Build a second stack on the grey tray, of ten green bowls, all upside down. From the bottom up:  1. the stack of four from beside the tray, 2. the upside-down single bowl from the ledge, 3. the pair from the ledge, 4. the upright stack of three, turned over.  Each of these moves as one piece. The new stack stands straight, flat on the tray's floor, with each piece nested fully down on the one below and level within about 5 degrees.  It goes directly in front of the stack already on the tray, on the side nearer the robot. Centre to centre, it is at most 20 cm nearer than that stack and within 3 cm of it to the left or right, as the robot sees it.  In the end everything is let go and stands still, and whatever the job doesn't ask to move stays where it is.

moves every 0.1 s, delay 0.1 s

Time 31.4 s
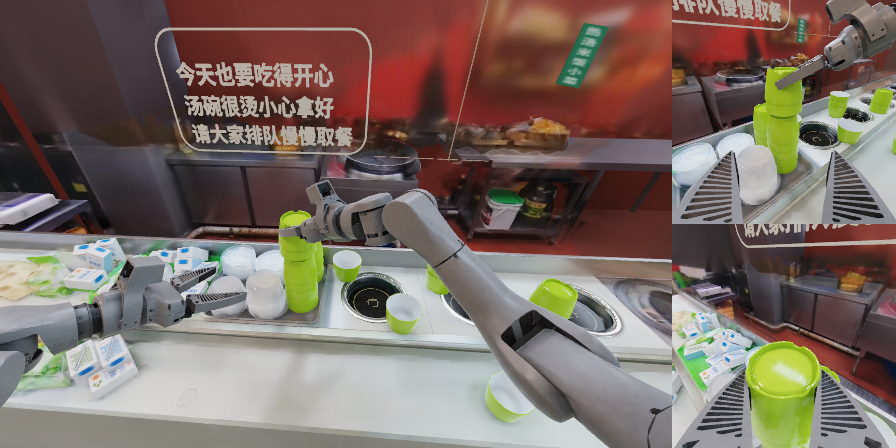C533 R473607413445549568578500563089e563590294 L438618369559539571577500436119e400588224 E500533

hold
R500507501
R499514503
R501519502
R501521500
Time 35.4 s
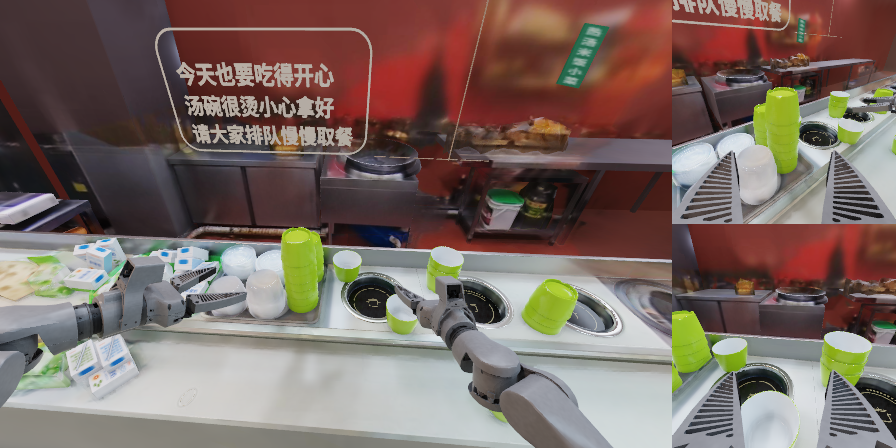C533 R567645391500535594600497501117e587606230 L438618369559539571577500436119e400588224 E500533

R562533516504516501500e474509510
R551532525504512501500e475510525
R540530532503507502500
R526521533502504501500
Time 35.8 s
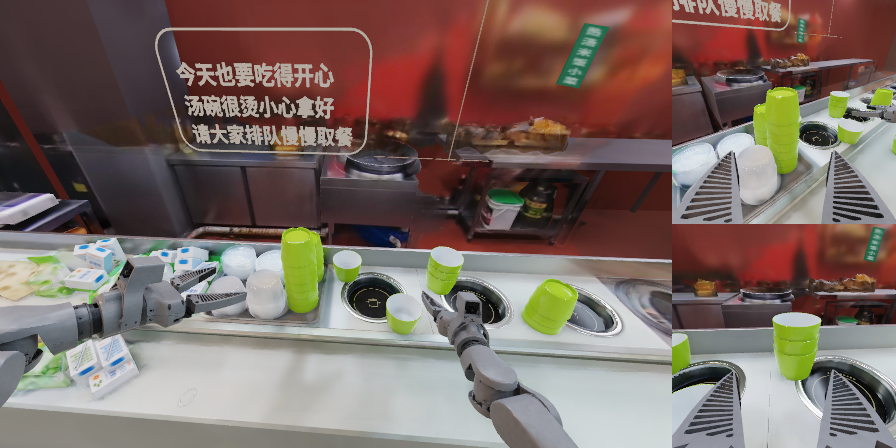C533 R590663400516532593599498484117e579608237 L438618369559539571577500436119e400588224 E500533

R515511532502502501500
R504502521
R501495510
R498494504
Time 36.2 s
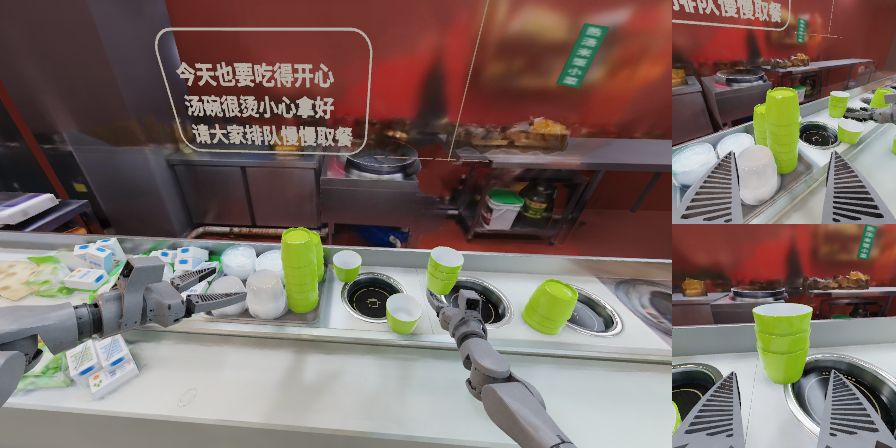C533 R593665405517531593599499483117e577609244 L438618369559539571577500436119e400588224 E500533

R499495503
R499495503
R499495503
R499496502
R500497502
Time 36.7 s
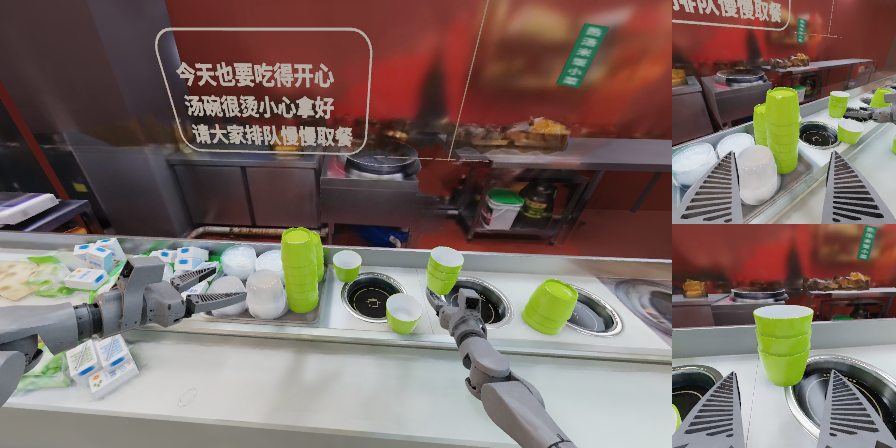C533 R592665406516531594599499483117e577609245 L438618369559539571577500436119e400588224 E500533

R500498501
hold
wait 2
R503504512
R506507524
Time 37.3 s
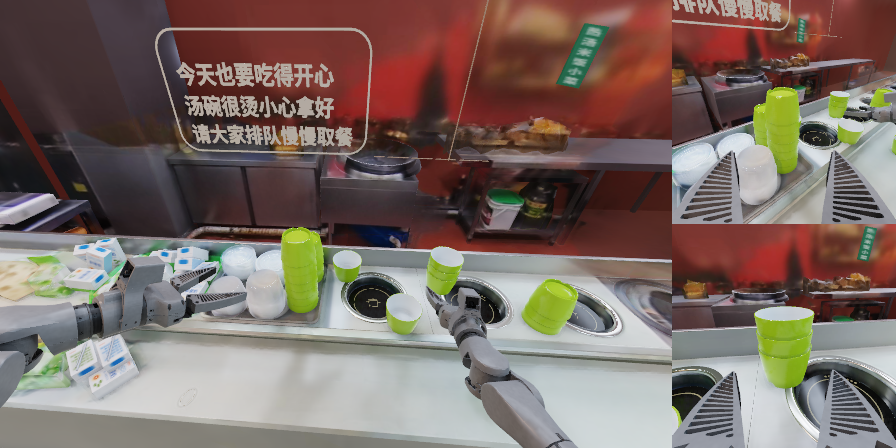C533 R593666409516531594599499483117e576608250 L438618369559539571577500436119e400588224 E500533

R507508535
R507508540
R507508540
R506507538
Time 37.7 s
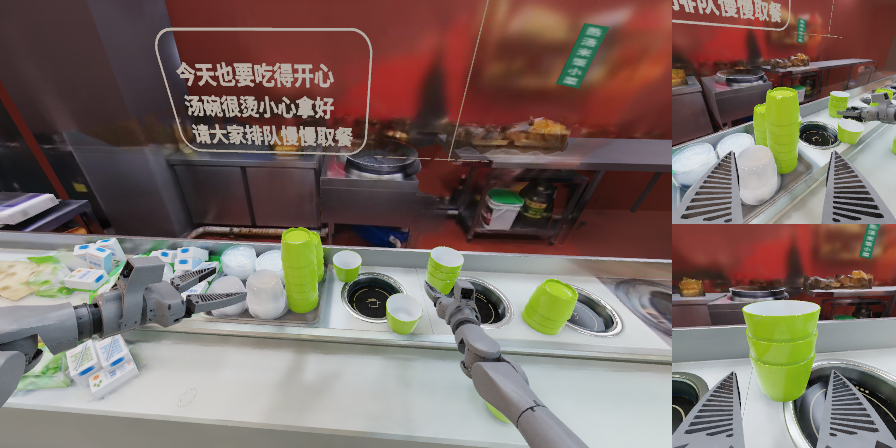C533 R596671423516531594599499483117e571605266 L438618369559539571577500436119e400588224 E500533

R504504530
R502500523
R500499512501500499467
R499498505501500499467
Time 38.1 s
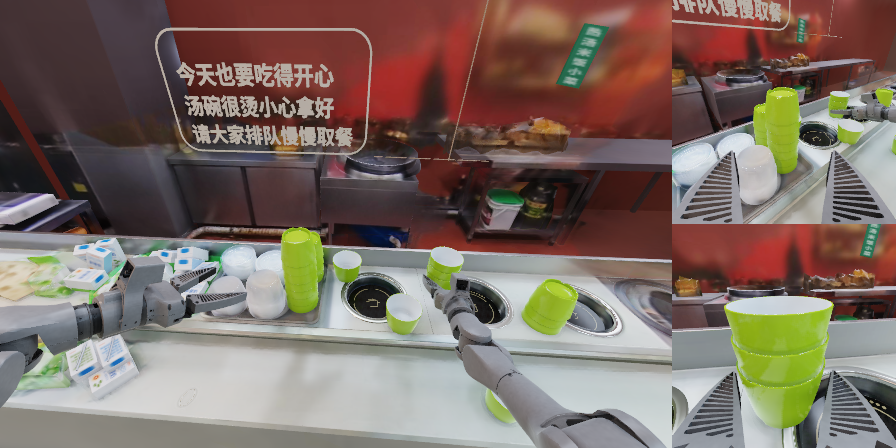C533 R597672430517530594599499483102e568601277 L438618369559539571577500436119e400588224 E500533

R499499501500500500483
R499499501500500500483
R501500500500500500483
R501501499
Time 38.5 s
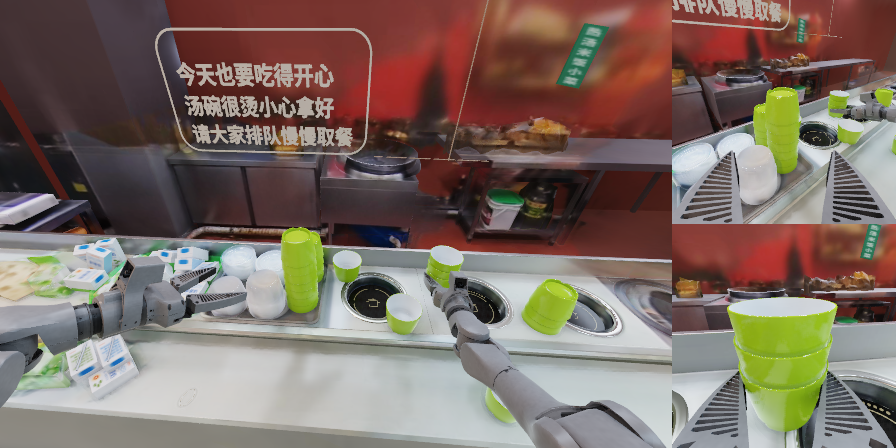C533 R597672430517530594599499483102e567601278 L438618369559539571577500436119e400588224 E500533

hold
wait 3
R497485499
R494470499
R484459494499499496490
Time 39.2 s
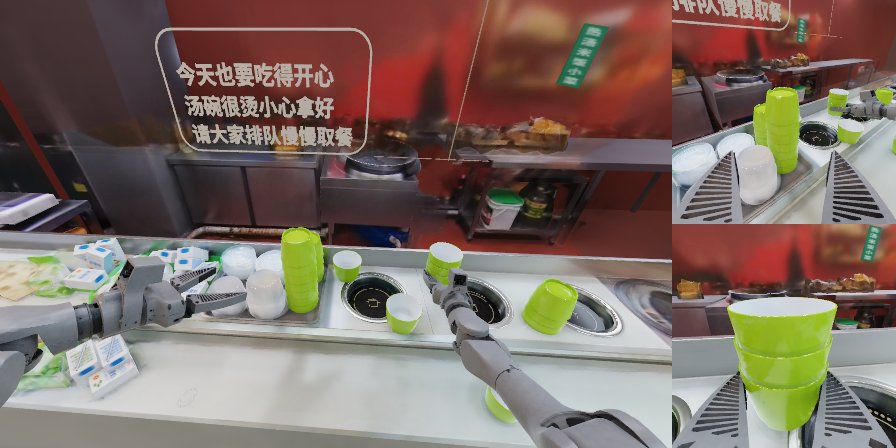C533 R594664431516529594599498484101e570603273 L438618369559539571577500436119e400588224 E500533

R476453491498499492490
R465451490497496482460
R461454490495494474460
R466459492496494470460
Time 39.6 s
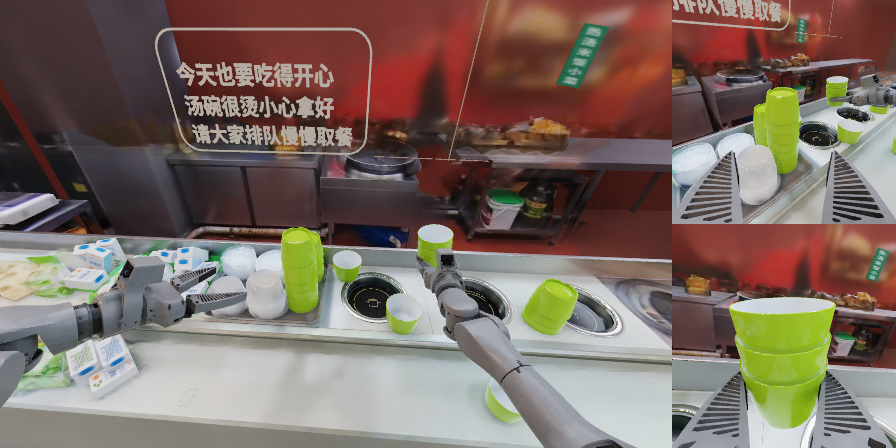C533 R581644428518529594596475489098e575606265 L438618369559539571577500436119e400588224 E500533

R471462494497494468490
R474462496498494468490
R475460498499494468490
R475461498501494468490
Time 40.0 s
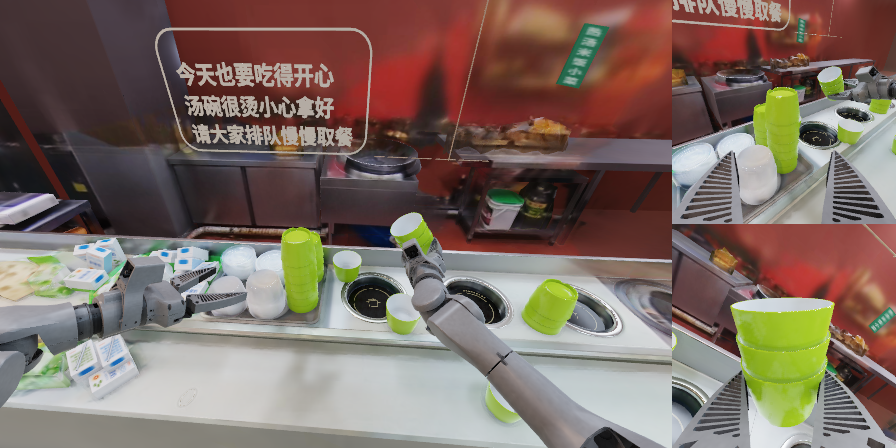C533 R565630425520522595571430501096e579604267 L438618369559539571577500436119e400588224 E500533

R475459499502494468490e505493516
R476460499502495467490e505491518
R474461498503495468490
R474459499505495468490
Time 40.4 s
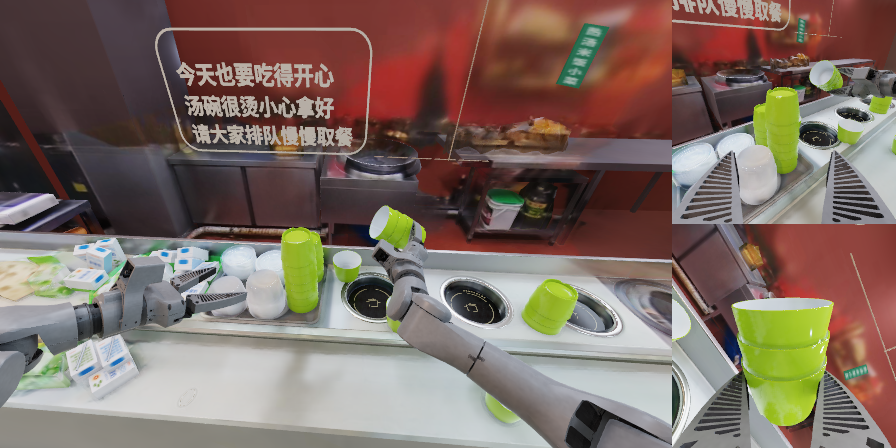C533 R552619422518513598536407505095e582601273 L438618369559539571577500436119e400588224 E500533

R476456501506495468490
R476457501506495468490
R476454502508495469490
R475452503510495469490e502487518
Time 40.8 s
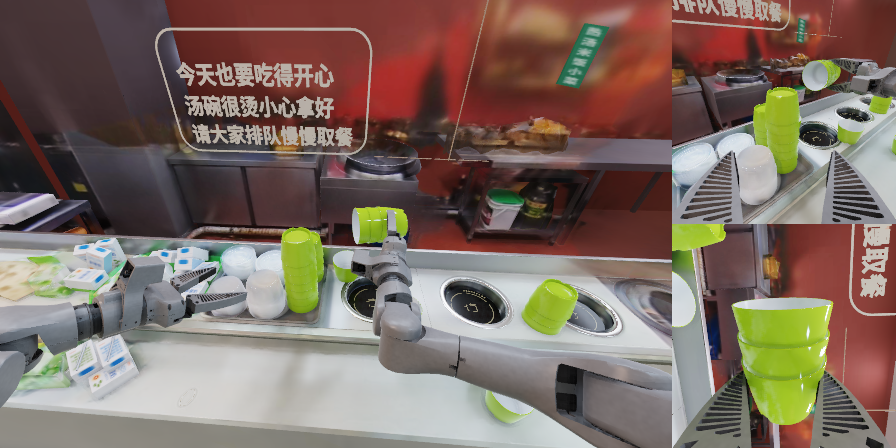C533 R538606420510499600490401500094e585595282 L438618369559539571577500436119e400588224 E500533

R473456501510495469490
R466464496509494467490
R463462495510494465490
R463457497513494465490
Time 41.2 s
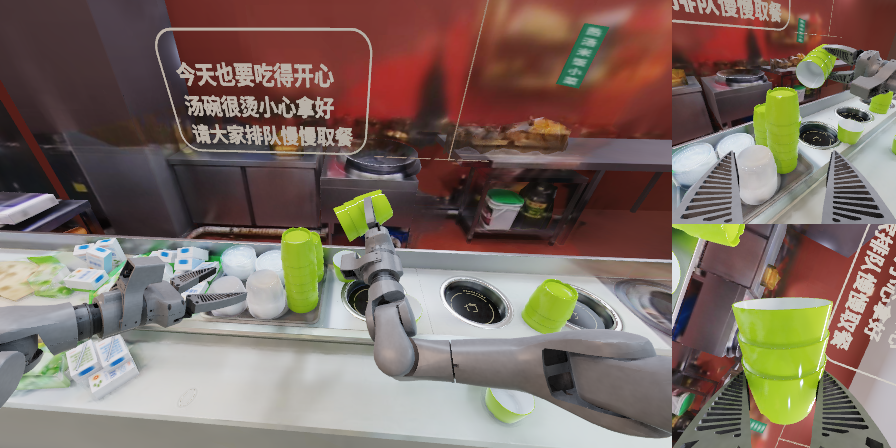C533 R524595418496487599449415487093e587589289 L438618369559539571577500436119e400588224 E500533

R465455500514494468490
R465457502514494471490e508488508
R462462500514493471490e510494501
R464484495511494470490
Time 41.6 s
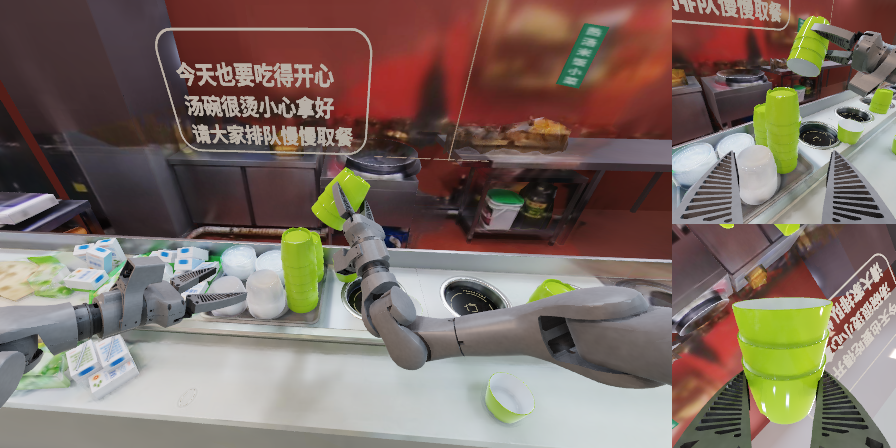C533 R505580416474474593418455465093e590579297 L438618369559539571577500436119e400588224 E500533

R461483495512494470490
R451480495514494474490
R443486494514495476490
R445504493510496483490
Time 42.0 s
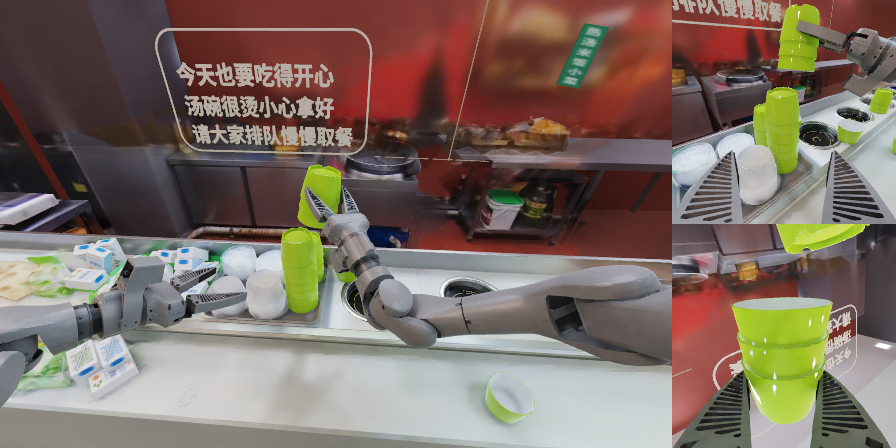C533 R487576413458471586412491454093e589577300 L438618369559539571577500436119e400588224 E500533

R454516494506497491490e468517500
R470523495503499496490e472522492
R483525496
R493513498
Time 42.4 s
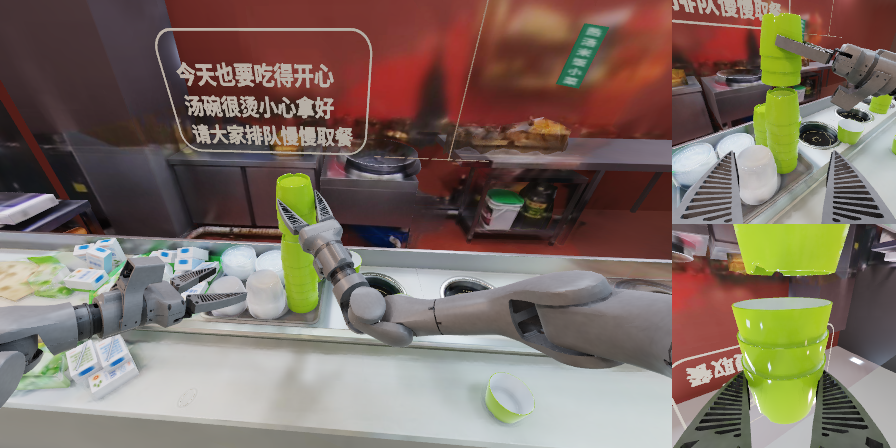C533 R474586412454471584412503452093e580581301 L438618369559539571577500436119e400588224 E500533

R497500498
R499494499
R499494499
R500495499
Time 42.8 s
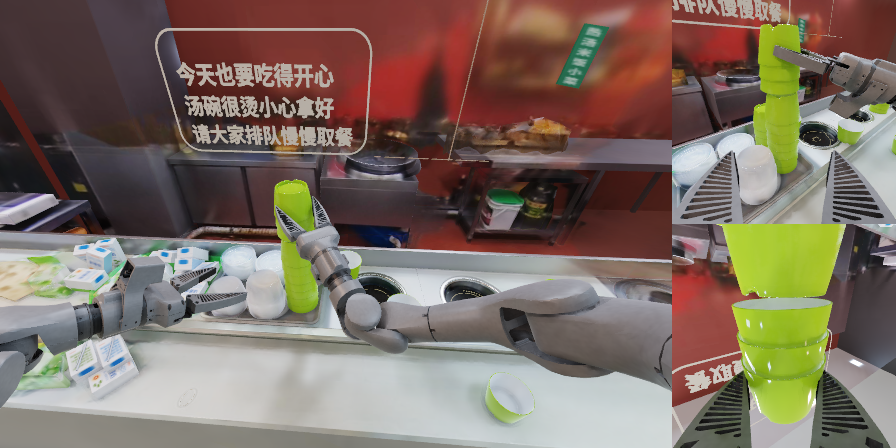C533 R473586411453471584412503452093e578582300 L438618369559539571577500436119e400588224 E500533

R500497500
R500498500
hold
hold
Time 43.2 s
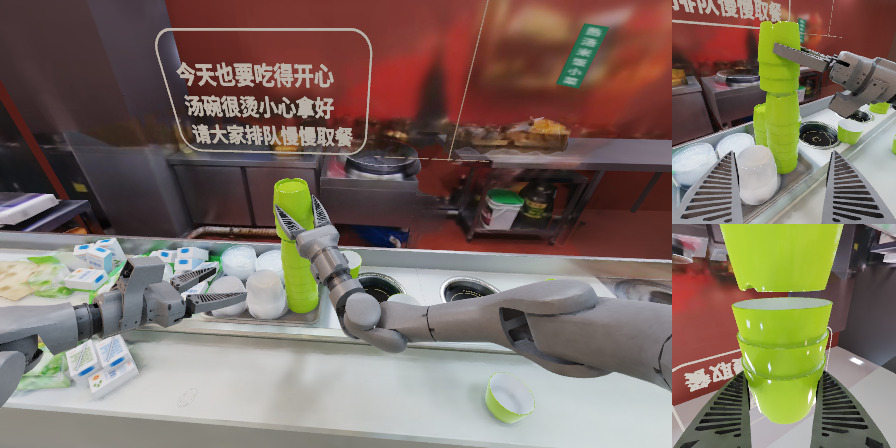C533 R473585411454470583412502452093e578583300 L438618369559539571577500436119e400588224 E500533

hold
R502506498498500501490
R504512495496500502490
R504517497497500501490
R504520500
R502522501
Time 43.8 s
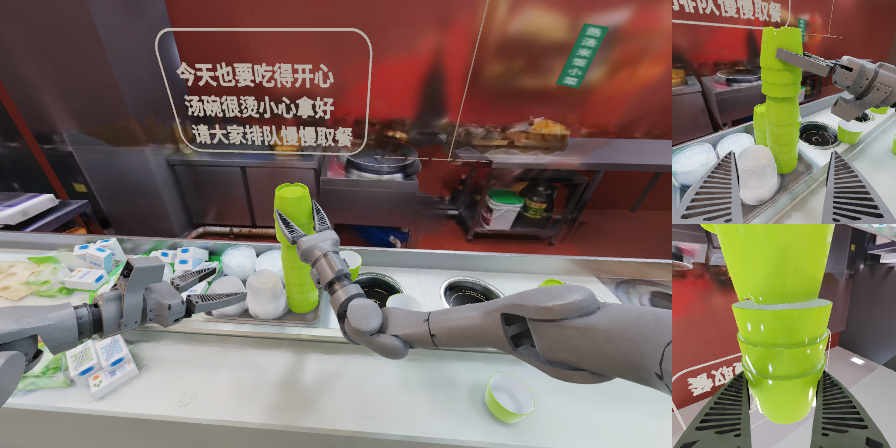C533 R474590410453471584413500451093e577584298 L438618369559539571577500436119e400588224 E500533

R501522500
R501519501
R502517501
R502513501
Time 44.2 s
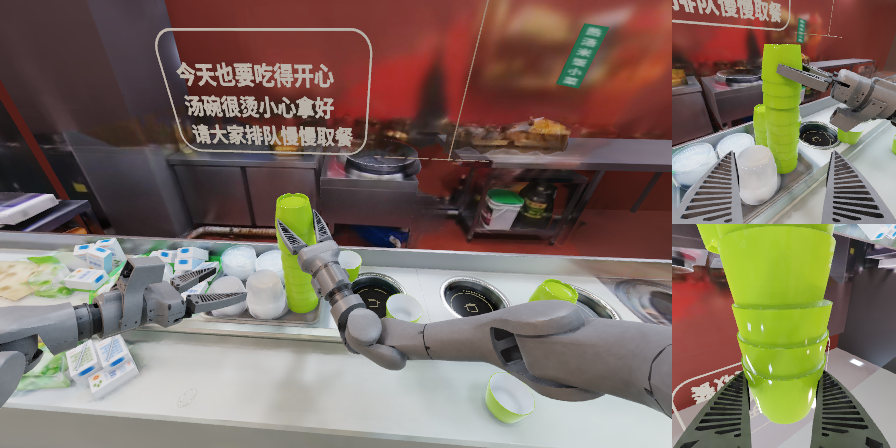C533 R474597409453471584413500451093e574588295 L438618369559539571577500436119e400588224 E500533

R501512501
R501507502499501500528
R502504502499501500528
R502502502499501500524
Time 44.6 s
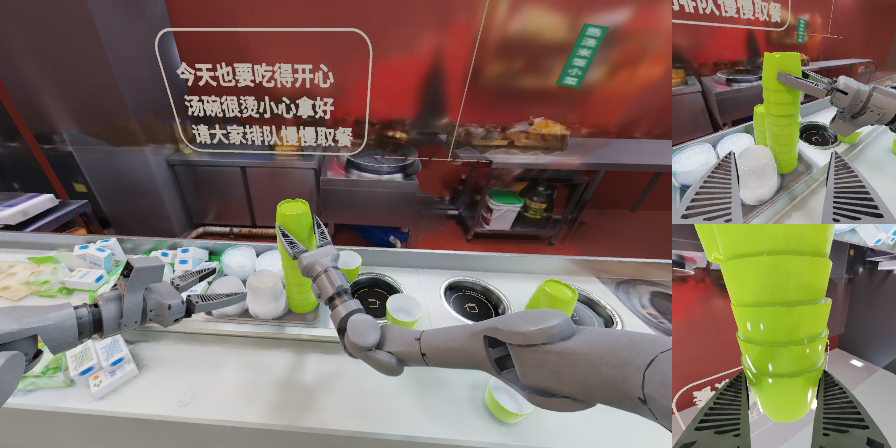C533 R474599409453472584413500451115e572590294 L438618369559539571577500436119e400588224 E500533

R502502502499501500505
R502502502
R503503503
R503503503
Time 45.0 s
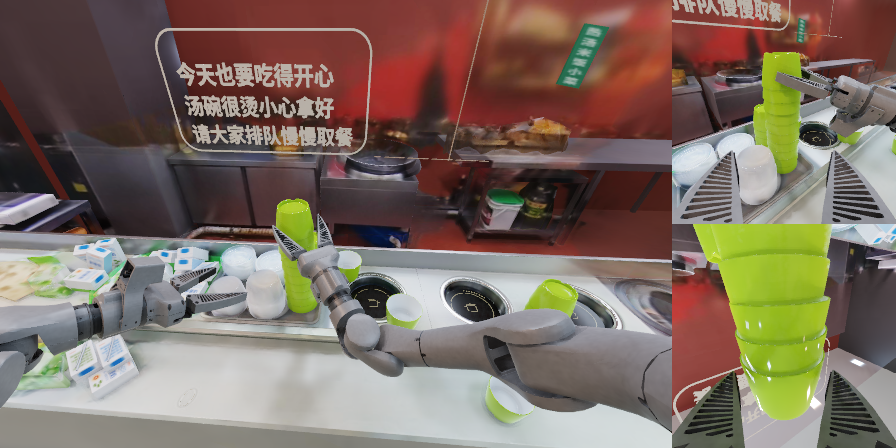C533 R474599409454472584412499452118e572590294 L438618369559539571577500436119e400588224 E500533

R501502502
R500501500
hold
hold
